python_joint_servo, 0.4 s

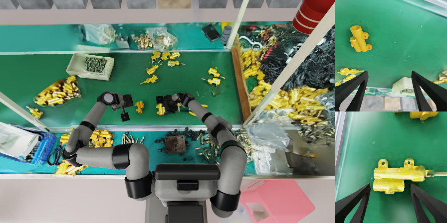R joints -37 3 -45 -60 -16 17 -64, 512 89 25, -9 52 -85, 99 14 -1, 67. L joints -32 68 -31 -105 -63 -44 -52, 484 330 137, 36 12 -93, -30 95 0, 72. Camera -114 44 1196, 46 2 -89, 2 -100 -1
right.servo_j([-0.647, 0.060, -0.784, -1.053, -0.276, 0.292, -1.122])
right.gripper.move(0.067)
left.servo_j([-0.562, 1.191, -0.535, -1.840, -1.103, -0.771, -0.906])
left.gripper.move(0.072)

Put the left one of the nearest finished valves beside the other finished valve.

right.servo_j([-0.723, 0.221, -0.834, -1.306, -0.148, 0.435, -1.168])
left.gripper.move(0.073)
